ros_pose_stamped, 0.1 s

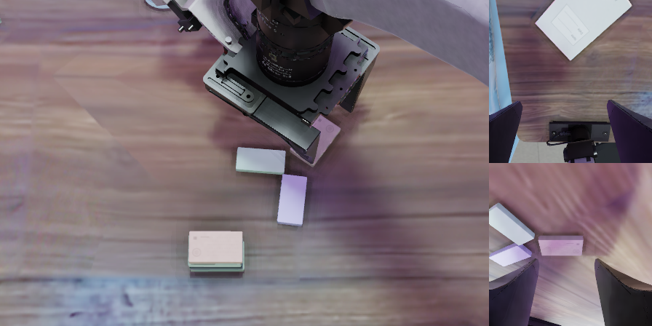R 280 -101 30, -1 -2 -100, 81 -59 0, 57. L 274 359 306, 45 1 -89, 3 -100 0, 87. Camera 0 -28 708, 34 -1 -94, 1 -100 1
right_pose: {position: {x: 0.2805, y: -0.1010, z: 0.0305}, orientation: {x: 0.890, y: 0.455, z: -0.007, w: 0.005}}
right_gripper: {position: 0.0571}
left_pose: {position: {x: 0.2743, y: 0.3590, z: 0.3063}, orientation: {x: -0.973, y: -0.017, z: -0.232, w: 0.003}}
left_gripper: {position: 0.0870}

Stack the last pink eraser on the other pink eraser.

right_pose: {position: {x: 0.2764, y: -0.0980, z: 0.0273}, orientation: {x: 0.886, y: 0.463, z: -0.010, w: 0.000}}
right_gripper: {position: 0.0583}
left_pose: {position: {x: 0.2744, y: 0.3590, z: 0.3065}, orientation: {x: -0.973, y: -0.017, z: -0.232, w: 0.003}}
